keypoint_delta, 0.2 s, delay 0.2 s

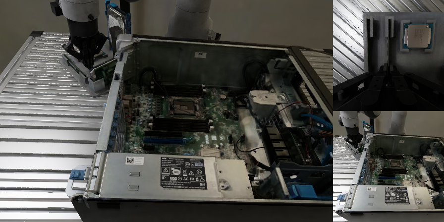R -204 424 590, -7 100 7, 74 1 67, 3. Camera 465, 6 72 69, 100 -8 0

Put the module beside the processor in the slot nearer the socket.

R500497500504501504497501498
